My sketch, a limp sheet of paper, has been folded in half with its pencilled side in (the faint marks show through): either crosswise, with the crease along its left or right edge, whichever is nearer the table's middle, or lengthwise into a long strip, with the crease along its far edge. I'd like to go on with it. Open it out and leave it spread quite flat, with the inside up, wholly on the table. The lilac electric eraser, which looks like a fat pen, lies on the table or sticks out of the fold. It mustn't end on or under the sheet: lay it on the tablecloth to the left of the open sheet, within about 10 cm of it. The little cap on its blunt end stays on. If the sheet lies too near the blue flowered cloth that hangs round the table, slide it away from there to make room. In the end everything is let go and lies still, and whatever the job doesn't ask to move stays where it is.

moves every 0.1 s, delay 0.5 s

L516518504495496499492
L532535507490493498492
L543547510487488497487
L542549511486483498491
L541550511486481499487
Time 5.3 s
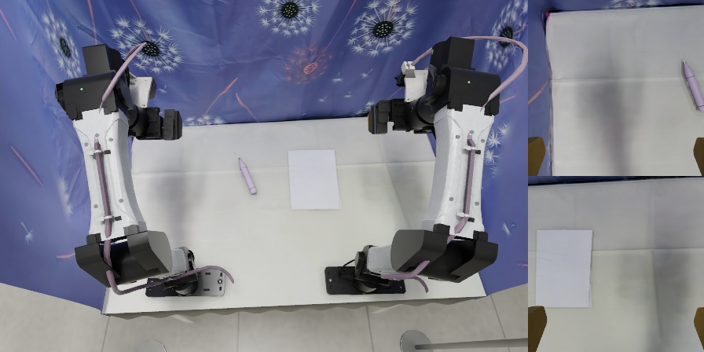C561 R573645364499589546600500502094 L436646360501590543600498502094

L540550512486480499491
L540549512487479499487
L542549512487480498491
L543549511487480498488
L545550511486481498491
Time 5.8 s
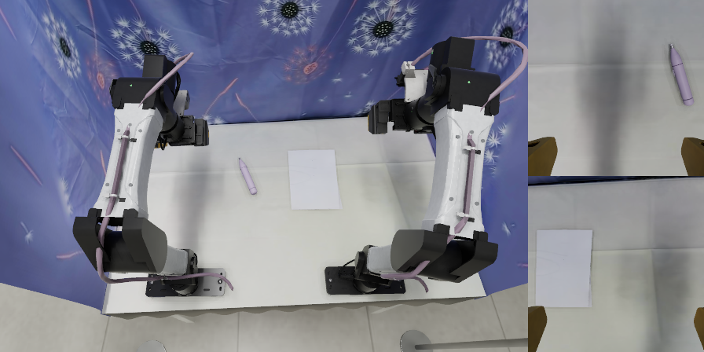C561 R573645364499589546600500502094 L452663362501596528600497505076

L541545510489484498492
L539537512494487497500
L534525513500490497500
L531520513502493497500
L521511510502495497500
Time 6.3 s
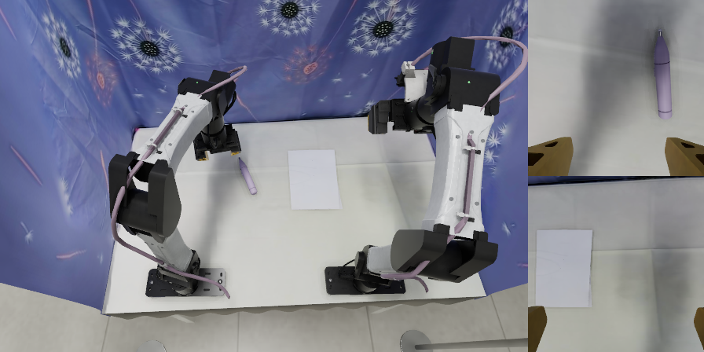C561 R573645364499589546600500502094 L470685366497600506597501524056

L512504507501497498500
L506498506501497498500
L506497506502498498500
L506497506502499498500
L506497506502499498500
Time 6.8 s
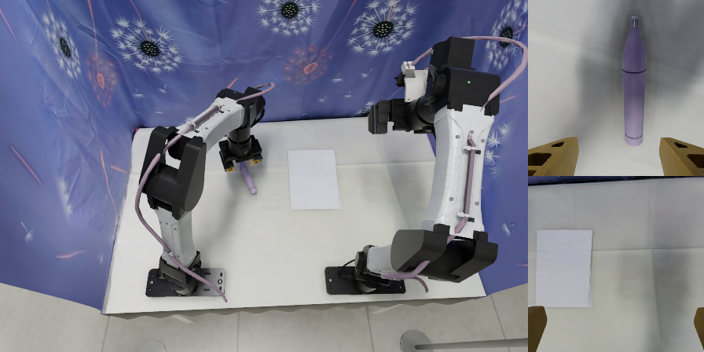C561 R573645364499589546600500502094 L483701369496600497594504534051

L506497506
L505497505
L503498503
L501499501
hold
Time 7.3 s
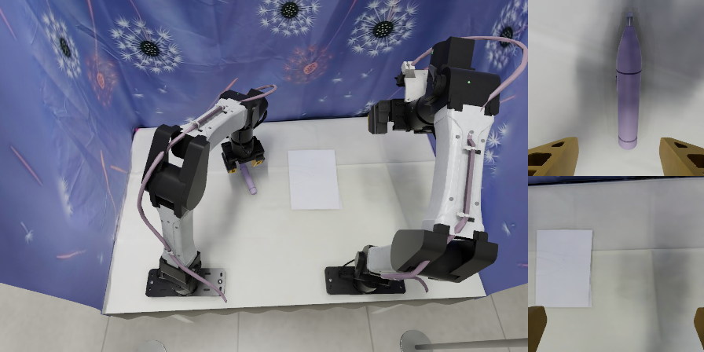C561 R573645364499589546600500502094 L484702369497600496593504537051

hold
L501513498
L503527495
L500537489
L495541483494500502500
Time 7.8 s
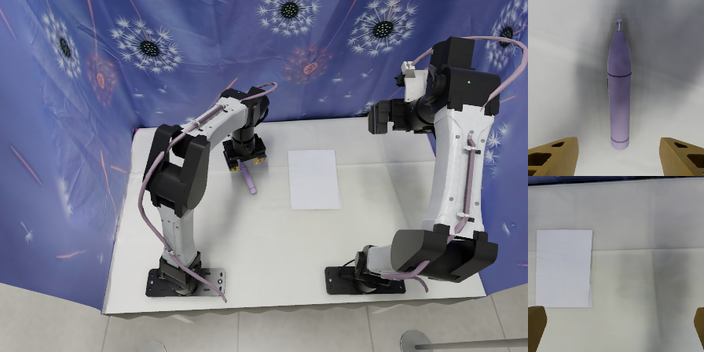C561 R573645364499589546600500502094 L485701370498600498593502537051

L494536486495500502500
L494532488496500502500
L494522489496500502500
L493514488495500502500
L494508489496500502500
L494507490497500502500
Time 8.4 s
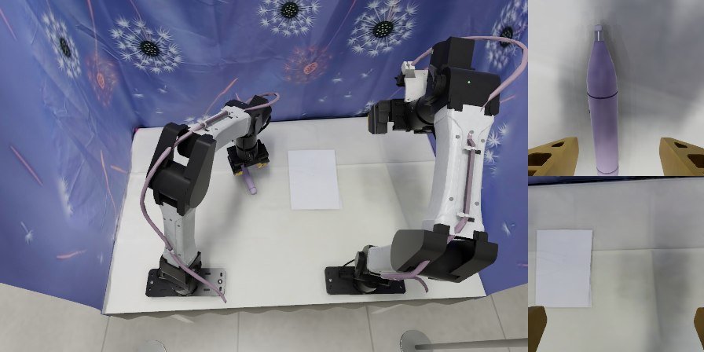C561 R573645364499589546600500502094 L487710372500600502593499537051

L494507490497500502500
L494507490497500502460
L495505492497500501460
L497503495498500501471
L498502497499500501481
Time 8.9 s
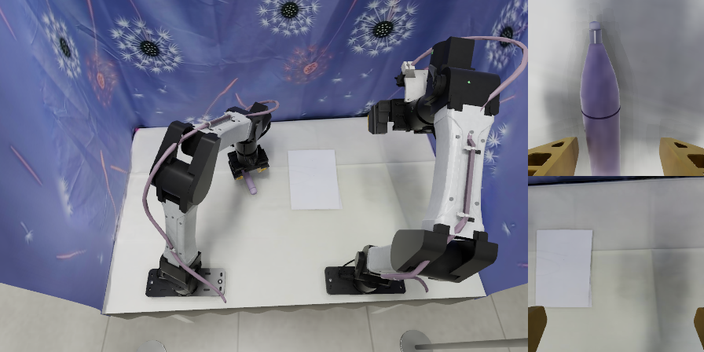C561 R573645364499589546600500502094 L487715371500600501593499537051

L497502496499500501481
L498502497499500501481
L498502496
L498502496
L498502496
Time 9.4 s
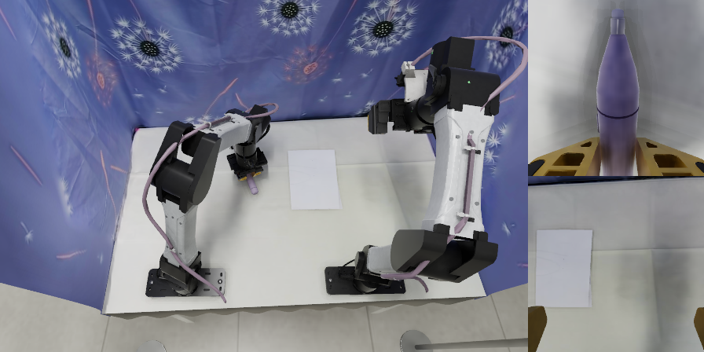C561 R573645364499589546600500502094 L486716370499600499593501537020

L498502496
L498502496
L498502496
L498502496
L498502496
L495487496
L492472496
L478468498500510500490
L468465509505520497490
L457471514507529495490
L451483507505535497490
L464503503503529498490
L479515503503520499490
L493513506504513499490
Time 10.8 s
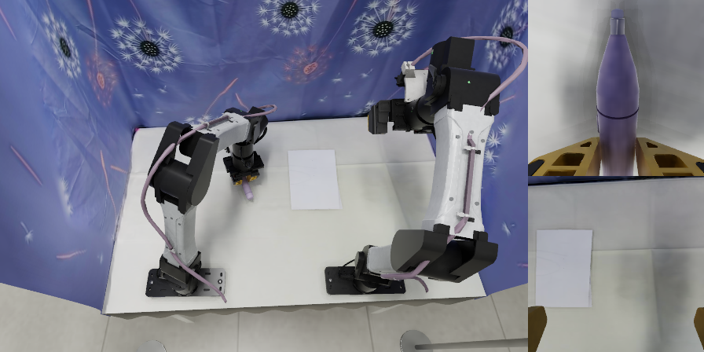C561 R573645364499589546600500502094 L482714365496600492594506533020

L497508505503507499490
L497503506503504499490
L498502506502502500490
L497502506
L497501506
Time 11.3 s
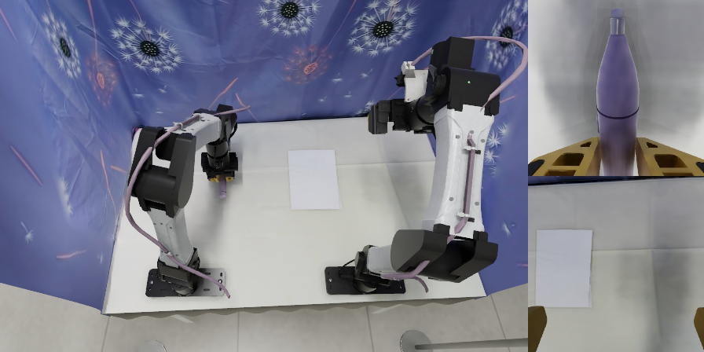C561 R573645364499589546600500502094 L467715365498600494600502506021

L498501506
L498501505
L498501505
L498501505
L498501504
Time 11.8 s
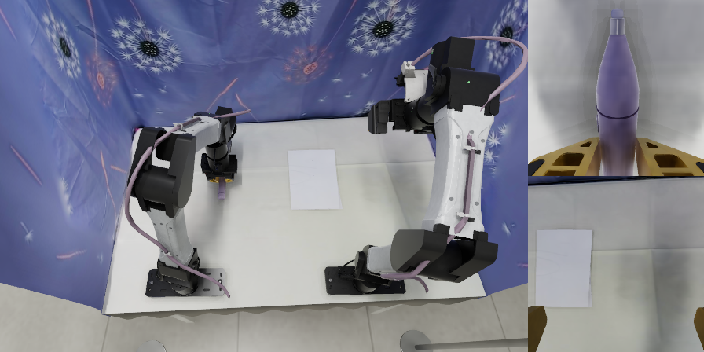C561 R573645364499589546600500502094 L467716366499600495600501502021

L498501504501500500525
L498501503501500500525
L499501502501500500519
L500498501
L500497501
